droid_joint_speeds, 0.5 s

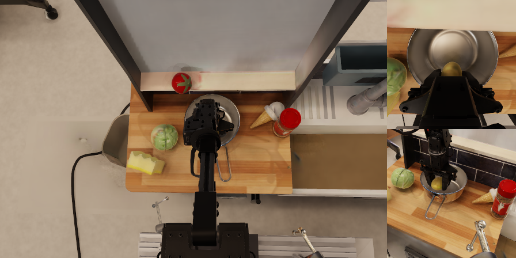R joints 2 14 25 0 50 0, 306 17 55, 1 -2 -100, 4 -100 2, 30. Camera 149 0 785, 22 8 -97, 3 -100 -7

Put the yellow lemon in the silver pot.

[0.00, 0.09, 0.00, 0.00, -0.07, 0.00, 0.62]
